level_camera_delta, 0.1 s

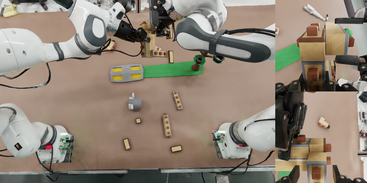R 72 614 559, -36 87 34, -8 -40 91, 59. L 32 658 507, 77 64 7, 62 -73 -29, 31. Camera 1032, -1 94 35, 100 1 0

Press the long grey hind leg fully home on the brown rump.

R507484494500500500501 L502497501501500500469
